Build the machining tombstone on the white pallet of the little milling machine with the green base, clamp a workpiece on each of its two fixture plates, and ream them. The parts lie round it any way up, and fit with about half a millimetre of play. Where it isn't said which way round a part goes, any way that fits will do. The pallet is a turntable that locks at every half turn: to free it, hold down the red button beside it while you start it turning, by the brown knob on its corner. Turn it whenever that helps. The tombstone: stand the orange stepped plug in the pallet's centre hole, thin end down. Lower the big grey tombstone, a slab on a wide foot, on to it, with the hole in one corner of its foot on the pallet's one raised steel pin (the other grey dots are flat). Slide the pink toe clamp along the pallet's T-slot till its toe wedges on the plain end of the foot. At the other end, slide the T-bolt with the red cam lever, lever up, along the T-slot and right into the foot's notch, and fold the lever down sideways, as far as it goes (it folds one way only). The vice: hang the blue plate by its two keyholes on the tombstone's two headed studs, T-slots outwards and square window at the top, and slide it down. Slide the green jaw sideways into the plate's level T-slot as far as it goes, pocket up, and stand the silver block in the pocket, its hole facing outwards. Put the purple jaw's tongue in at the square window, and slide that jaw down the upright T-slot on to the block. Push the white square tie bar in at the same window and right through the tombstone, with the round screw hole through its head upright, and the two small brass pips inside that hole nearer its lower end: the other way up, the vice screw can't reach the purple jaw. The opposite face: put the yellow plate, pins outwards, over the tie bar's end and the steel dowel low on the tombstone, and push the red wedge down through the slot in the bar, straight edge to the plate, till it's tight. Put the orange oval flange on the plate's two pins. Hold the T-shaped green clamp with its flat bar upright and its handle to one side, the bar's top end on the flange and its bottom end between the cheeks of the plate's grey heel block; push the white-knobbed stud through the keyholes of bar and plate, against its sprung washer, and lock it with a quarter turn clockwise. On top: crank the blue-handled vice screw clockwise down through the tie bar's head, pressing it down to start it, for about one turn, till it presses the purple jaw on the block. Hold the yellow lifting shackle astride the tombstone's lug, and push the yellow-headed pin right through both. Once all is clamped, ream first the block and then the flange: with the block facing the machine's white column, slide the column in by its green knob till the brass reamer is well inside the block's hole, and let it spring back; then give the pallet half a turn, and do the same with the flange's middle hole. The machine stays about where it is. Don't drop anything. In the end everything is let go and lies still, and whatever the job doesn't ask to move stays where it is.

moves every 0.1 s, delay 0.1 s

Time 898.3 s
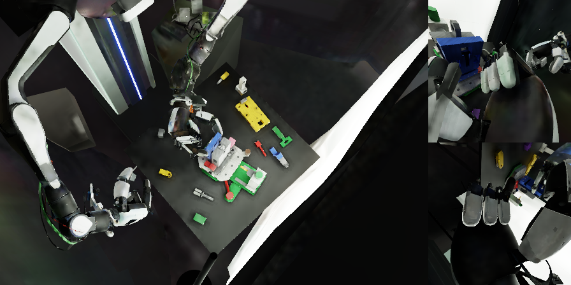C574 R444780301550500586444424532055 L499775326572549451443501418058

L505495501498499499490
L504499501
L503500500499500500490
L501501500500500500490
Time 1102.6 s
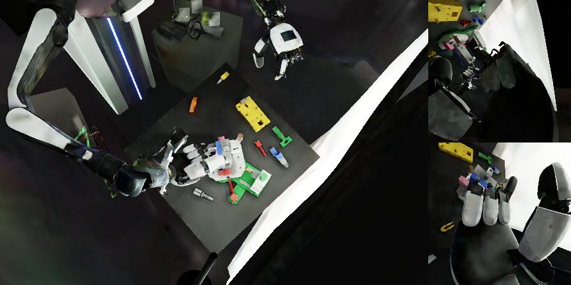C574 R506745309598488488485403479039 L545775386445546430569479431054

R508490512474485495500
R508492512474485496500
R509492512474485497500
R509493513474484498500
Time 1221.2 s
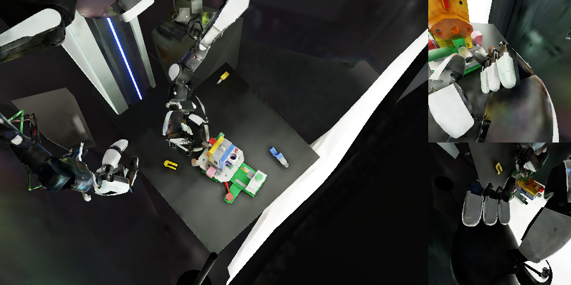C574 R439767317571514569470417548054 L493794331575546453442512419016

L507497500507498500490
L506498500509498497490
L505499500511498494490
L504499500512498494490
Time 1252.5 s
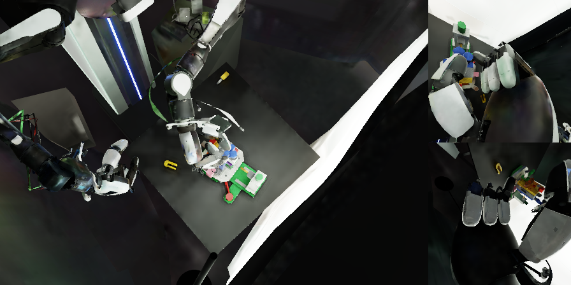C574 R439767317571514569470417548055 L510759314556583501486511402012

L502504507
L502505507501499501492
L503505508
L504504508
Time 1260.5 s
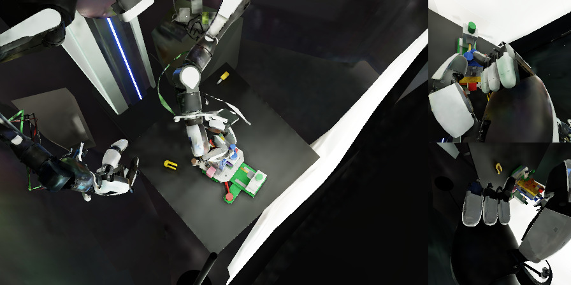C574 R439767317571514569470417548055 L514762319555583500484511402011

L523499510502494497493
L525499510502493496493
L525499510502493496493
L526499511502493496493
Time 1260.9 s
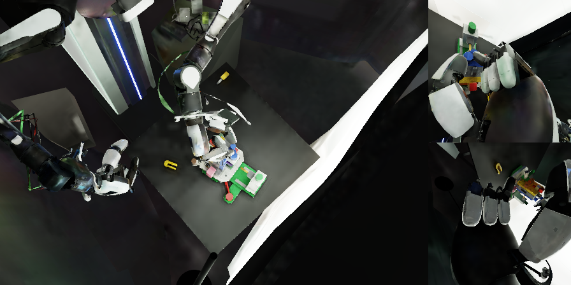C574 R439767317571514569470417548055 L514762319555583500484511402011

L527499511502493496493
L527499511502493496493
L527499511502493496493
L526499511501493496493
L526499511501493496493
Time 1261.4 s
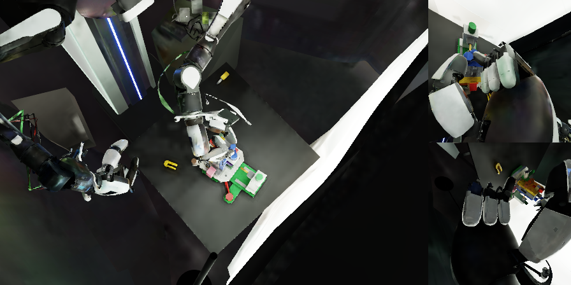C574 R439767317571514569470417548055 L514762319555583500484511402011

L526499511502493496493
L526499511502493496493
L526499511502493496493
L526499511502493496493
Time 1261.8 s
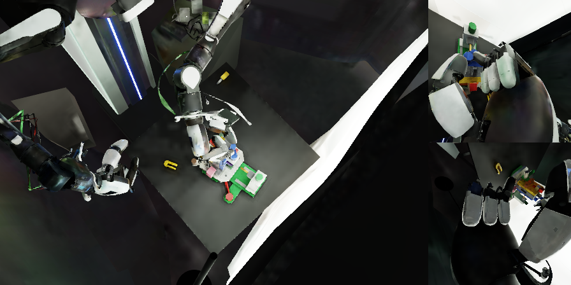C574 R439767317571514569470417548055 L515762319555583500484511402011

L526499511502493496493
L526499511502493496493
L521499509501494497493
L516499507501495498493
L513499505501496498493
L511499504501497498493
L511499504501497498493
L509499503500497498493
L507499502500498499493
L504499501
L502499500500500499493
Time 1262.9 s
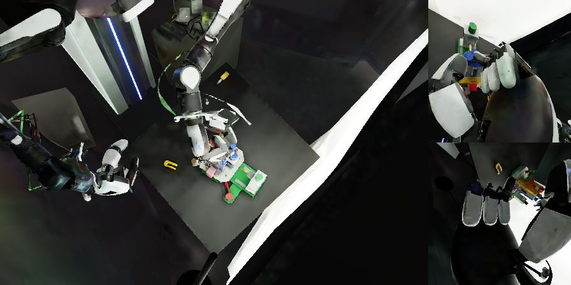C574 R439767317571514569470417548055 L514762319555583501484511402011

L502499500
L503499500500500500526
L503499500500499500526
L503500500500499500518
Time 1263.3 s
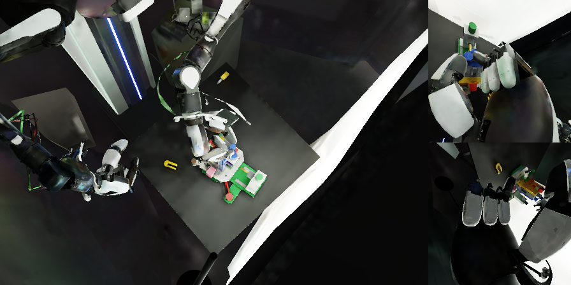C574 R439767317571514569470417548055 L515762319556583501484512402016

L501500500500500500512
L498500500500501500508
L499500500500500500506
L499500500500500500505
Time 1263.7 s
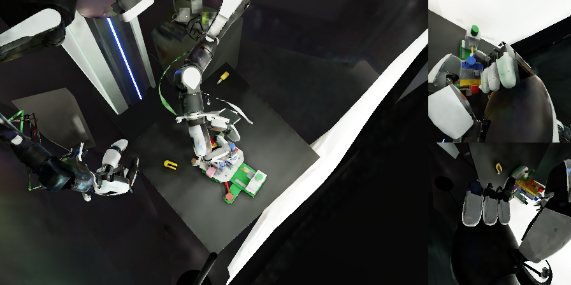C574 R439767317571514569470417548055 L516762320556583502486512402026

L499500499500500500505
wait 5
R503505501495496499485 L495487500
R505509501490492498485 L491475500
R507510501486489496491 L488472509493496505508
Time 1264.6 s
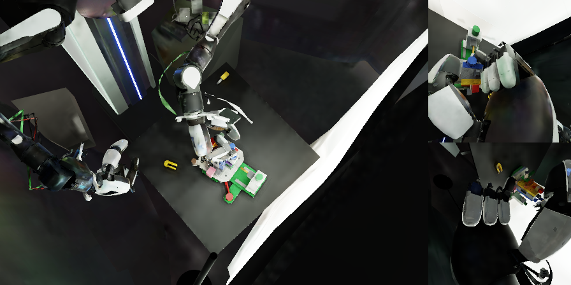C574 R439768317569516570468420550051 L516760320556583503487513402027

R508509502484488494500 L486477519487493511508
R509508503481486493500 L492494530485489515507
R507508503479485493500 L503508539485485517506
R506507502477484493500 L507515542485485517505
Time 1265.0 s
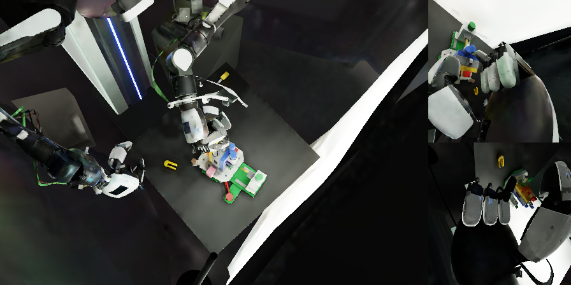C574 R442772318556530577452436560045 L510753327539592492498493400031

R507506502476484493500 L508518543485485518500
R506506502475483494500 L508518543484486519500
R506506503475482494500 L509519544484486519500
R505506503475482496500 L510520546484486518500
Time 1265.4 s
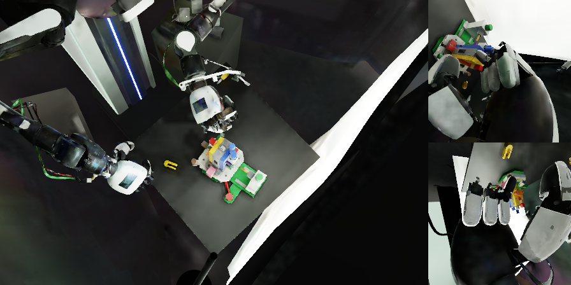C574 R445775317541553574432463563045 L511761342513596476523473407031

R504506503476483497500 L510521547485487517500
R504505504476481497500 L510521548486488517500
R504505504476481497500 L511520548487489516500
R504505504477481498500 L512520549490490515500
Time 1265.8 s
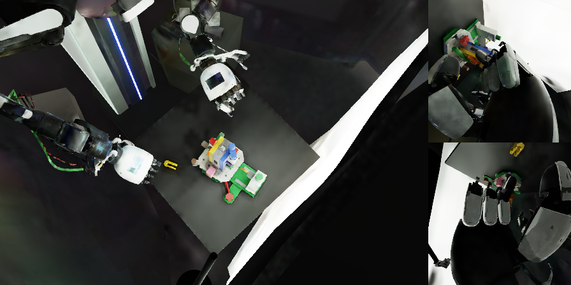C574 R446778317525576560415487552045 L512769357490588455548464420031

R504506504477480499500 L512521548492491514500
R504506505478479499500 L511521548494492512500
R504506505478478499500 L511520547495493511500
R504507504478477500500 L510520547498496512500
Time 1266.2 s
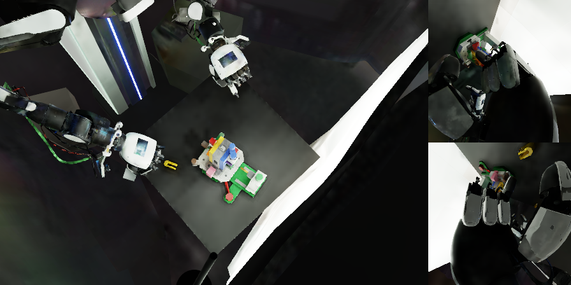C574 R448779317513592536404502528045 L513778374474577441565468431031

R504507504479478500500 L510521547500498511500
R504508505481477499500 L511523546502500511500
R504509506482476499500 L510524545504502512500
R504509504481475498500 L509528541505503514500
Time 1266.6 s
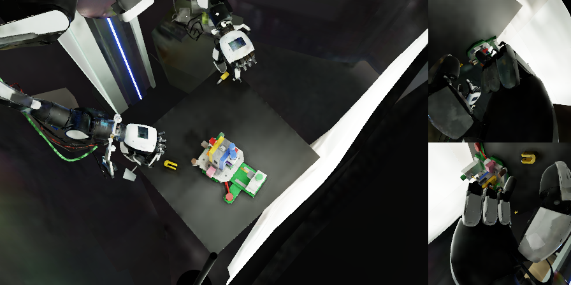C574 R450781317506599509400507494045 L514787390458567439572483432031

R504509504482475497500 L507531538505504516500
R503510504484475496500 L503532521504503510500
R503511503484475496500 L499532507503502505500
R504511502485475494500 L495518497500500504500
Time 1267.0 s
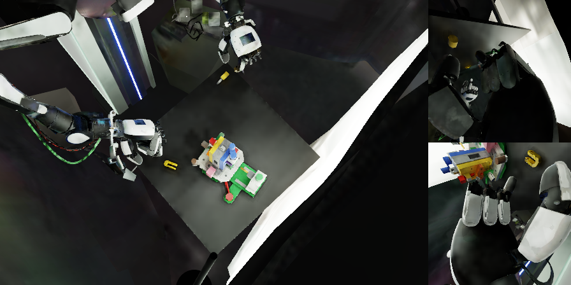C574 R452783319512598485410505458045 L516798402445562444571499430031

R504512502486475493500 L496508498
R504513501488474491500 L498502499
R505514501489474490500
R506516501489475487500
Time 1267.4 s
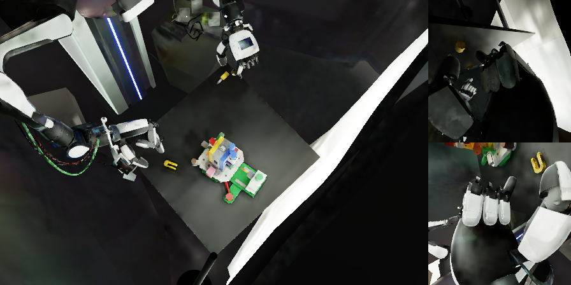C574 R454786319532590472431501427045 L514801401443560444571501429031

R506518501490476485500
R507525502492479484500
R509530501493481484500
R510535501497489491500
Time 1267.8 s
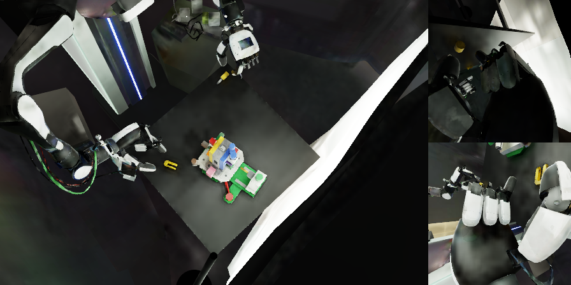C574 R457790319560575472458499409045 L514801401443560444571501430031

R511537501499495496500
R507524502
R503511503
R501503502
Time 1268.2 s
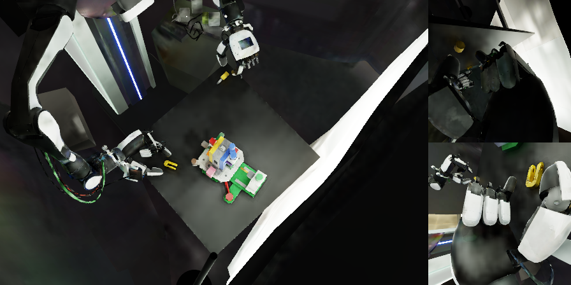C574 R460801319566571475465499406045 L514801401443560444571501430031

hold
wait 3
R501504499500500500495 L499504499
R503509499501501500495 L497509498
R504512500 L495512497
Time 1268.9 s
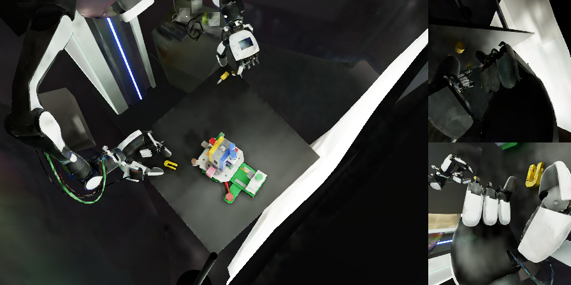C574 R461802318566571474465499406043 L514802401444561444571501430031

R504512502 L495511496
R503510501 L496508496
R503509501 L497507497499500500500
R503508500 L497507498
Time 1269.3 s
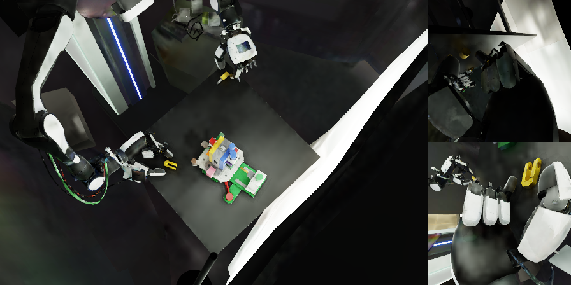C574 R462806318566571475465499406041 L513806400444560444571501429031

R503508501 L497507498
R503507501 L498506498
R502505501500500500487 L499504499500499500488
R502504501500500500487 L500503499499499500488
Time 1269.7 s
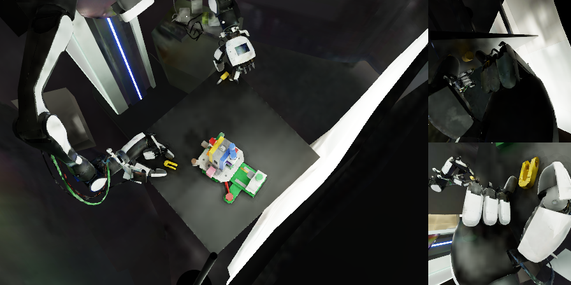C574 R462807318566570475465499406038 L512808400444561444571501430031

R501504501501500501465 L499502499499500500472
R501503502501500501471 L499501500500500500475
R501501502500500500486 L500500500500500500488
R500501501500500500486 L500500500500500500492
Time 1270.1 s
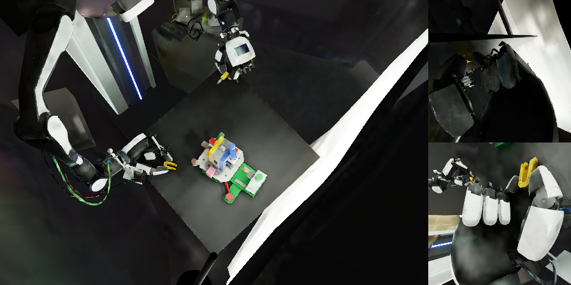C574 R463808318566571475464500407018 L512809399444560443572500430012

R500502501500500500486 L500500500500500500492
L500500500500500500492
hold
hold
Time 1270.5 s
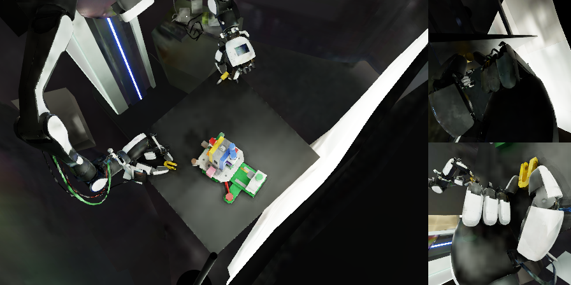C574 R463808318566570475464500407018 L512809399444560443572500430012

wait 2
R500488500 L500487500
R500474500 L500475500
R507457499501491503490 L504461487497497497492
R514444494501483505490 L508454474494494494492
R521438487499483506490 L509456459492491496492
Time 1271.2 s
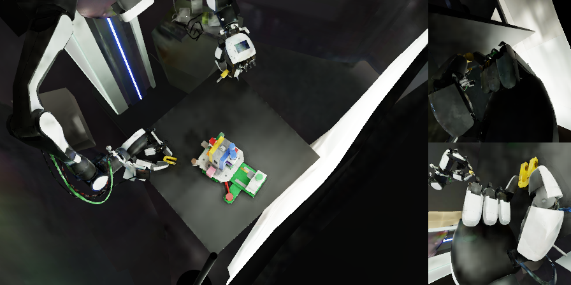C574 R463802322562577485474502404018 L512799396447560440573497432012

R524441484497485508490 L509462451492489499492
R526445487497489509490 L509467445493491503492
R528448491497492509490 L508469443493493506492
R529451495497496510490 L508470441494496508492
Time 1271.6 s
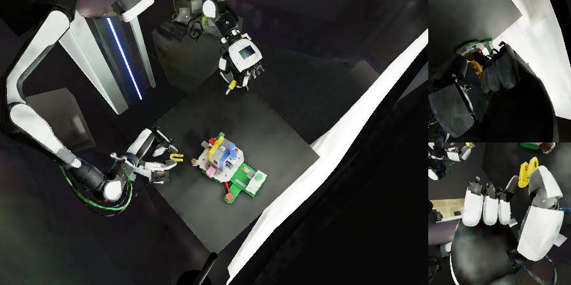C574 R471784319548588496492499400018 L518785378458557430581489443012

R530453498497498511490 L509471441495497509492
R533454501497501512490 L508470440496500510492
R535456504497503514490 L507471439497503510492
R537457507498506515490 L500473440497505508492
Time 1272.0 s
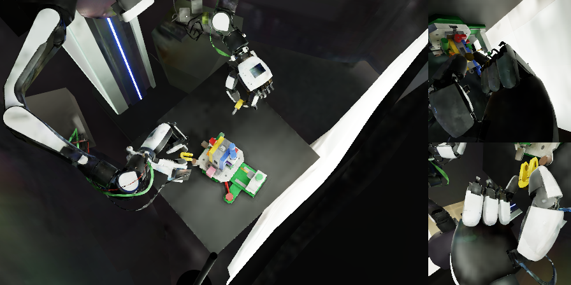C574 R480770317524597492490494401018 L522774357455551427584495446012

R539459509499509517490 L495476442497506507492
R540462510501514517490 L486486454497506505492
R540466511503517517490 L481494464498504503492
R538472512506519514490 L486500482
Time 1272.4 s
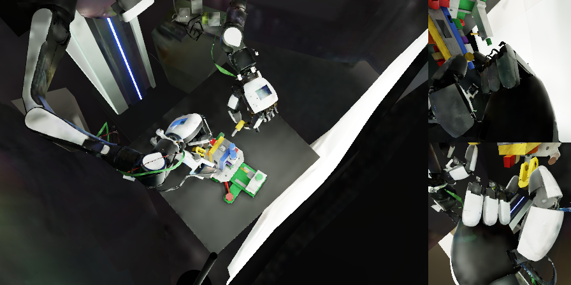C574 R491757318493599492472491404018 L521767338447545428580499441012

R536477510509521512490 L493500492
R531486509509520511490 L499499498
R527494507509519509490 L502499500
R517508505506512506490
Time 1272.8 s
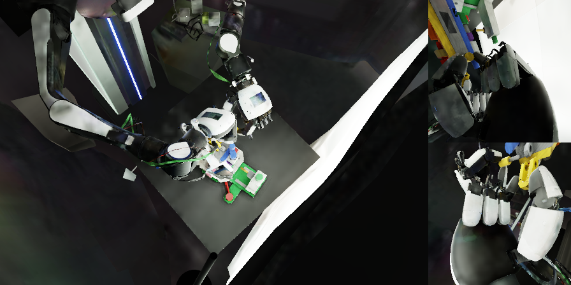C574 R504750321473596512444494418018 L517767334445545429579500439012

R509520502502505504490
R501518501501501503490
R499509500
R499502499
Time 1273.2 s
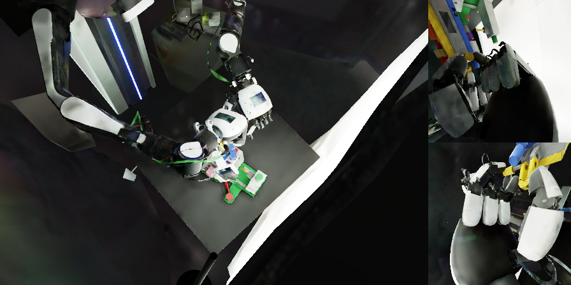C574 R507756322470594515440493420018 L517767334445545429579500439012

hold
hold
R498500499
R498500499
hold
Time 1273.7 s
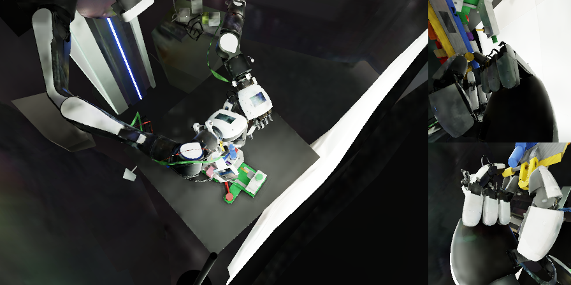C574 R506756321470594515440494420018 L517767334445545429579500439012

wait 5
R500500501501502499490
R500500503503504499490
R500500502502503500490
hold
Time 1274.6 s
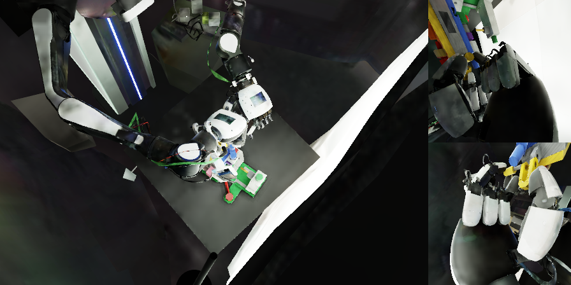C574 R507755322472594518438496422018 L517767334445545429579500439012

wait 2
R500501499
R500503499
R499504500
R498505501
R499505500
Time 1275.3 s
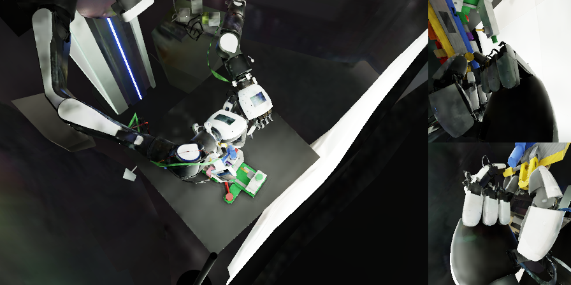C574 R506756322472594518437496422018 L517767334445545429579500439012

R501505501
R501506500
R500508500
R499508499
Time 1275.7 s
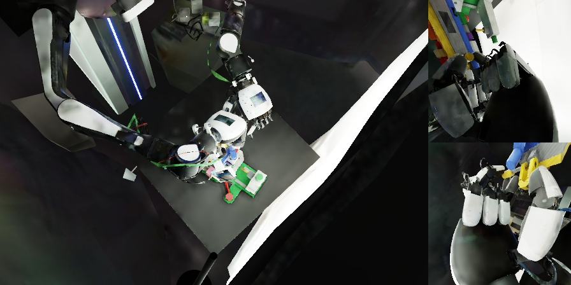C574 R507758322472594518437496422018 L517767334445545429579500439012

R499508500
R499508499
R499506499
R499503499
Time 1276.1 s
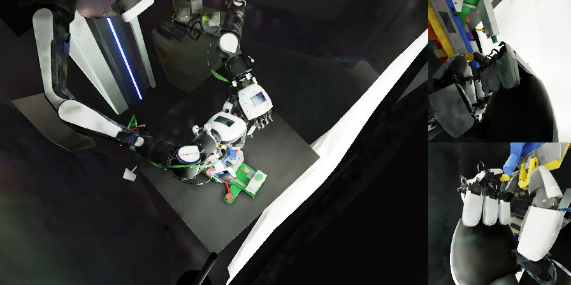C574 R506760322472594518437496422018 L517767334445545429579500439012

R500501499
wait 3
R500501500 L500499498501500499492
R500502500 L499499496502500498492
L498498495502500499492
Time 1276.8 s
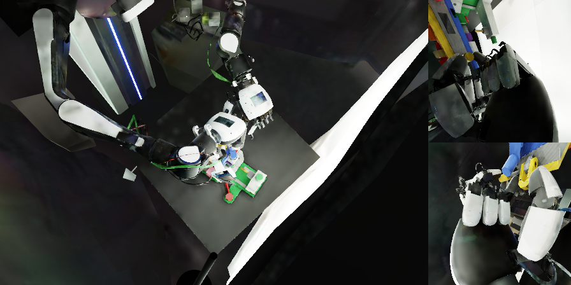C574 R506761322472594519437496422018 L518767334447547429580500440012

L496498495502500499492
L496498496
L497499498
L498500499
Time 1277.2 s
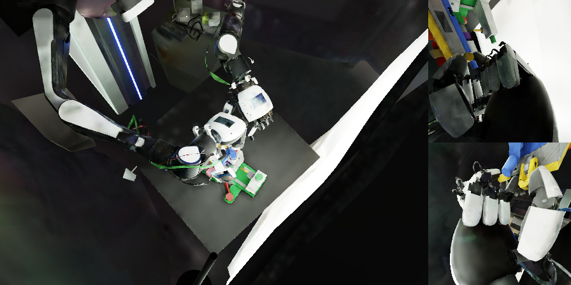C574 R506761322472594519437496422018 L518766333448549430580500440012

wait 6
L499500500
L498501499
hold
hold
hold
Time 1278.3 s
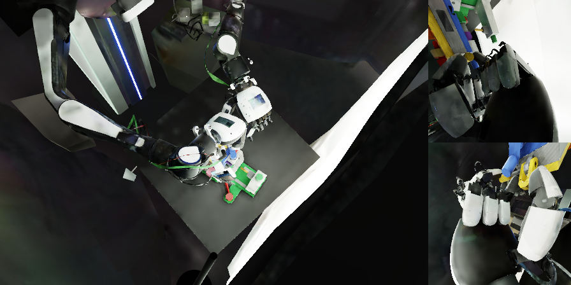C574 R506761322472594519437497422018 L517766333448549430580500440012

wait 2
L499501499
L498502498500501500492
L498501497
L499499497
L497499497
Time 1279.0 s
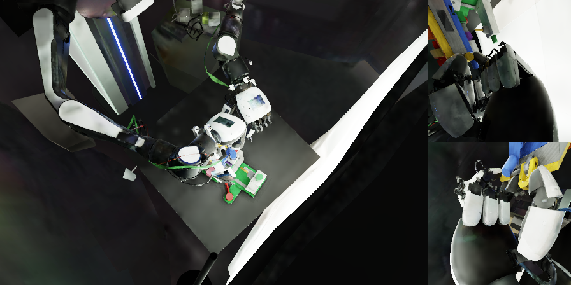C574 R506761322472594519437497422018 L517766332448549430580500440012

L495500498
L496501497
L498502496
L498500495
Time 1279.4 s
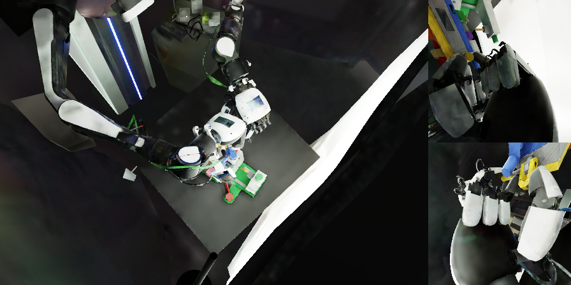C574 R506761322472594519437497422017 L516767331448549430580500440012

L497498496
L496499497
L495500498
L496501497
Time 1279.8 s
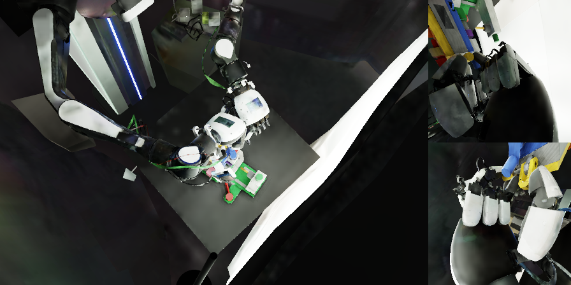C574 R506761322472594519437497422017 L515766330448549430580500440012

L497502495
L500500500
L500500500500500500492
hold
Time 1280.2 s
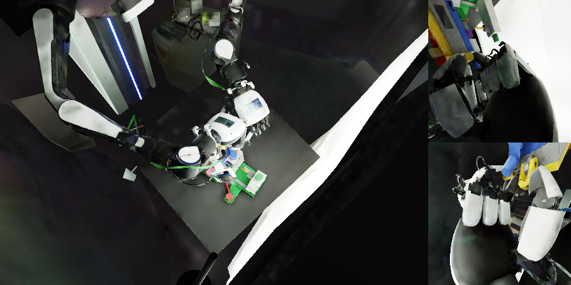C574 R506761322472594519437497422017 L515766330448549430580500440012

hold
L499499500502499499492
L498497501505499497492
L498498500504499498492
L498499500
